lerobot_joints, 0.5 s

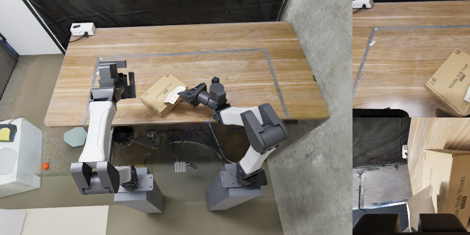R joints 22 96 39 43 -25 85, 362 14 153, 66 72 -21, -16 -14 -98, 1. L joints 0 72 71 -41 -1 1, 334 254 224, 74 2 -67, 0 -100 -2, 74. Camera -181 31 952, 47 0 -88, -4 -100 -2
{"right_j1.pos": 21.5, "right_j2.pos": 96.0, "right_j3.pos": 39.1, "right_j4.pos": 43.4, "right_j5.pos": -25.3, "right_j6.pos": 85.1, "right_grip.pos": 2, "left_j1.pos": 0.0, "left_j2.pos": 71.6, "left_j3.pos": 70.6, "left_j4.pos": -41.1, "left_j5.pos": -1.0, "left_j6.pos": 0.8, "left_grip.pos": 100}

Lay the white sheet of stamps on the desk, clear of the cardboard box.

{"right_j1.pos": 20.8, "right_j2.pos": 94.6, "right_j3.pos": 38.6, "right_j4.pos": 43.5, "right_j5.pos": -26.4, "right_j6.pos": 84.8, "right_grip.pos": 0, "left_j1.pos": 0.0, "left_j2.pos": 71.6, "left_j3.pos": 70.6, "left_j4.pos": -41.1, "left_j5.pos": -1.0, "left_j6.pos": 0.8, "left_grip.pos": 100}
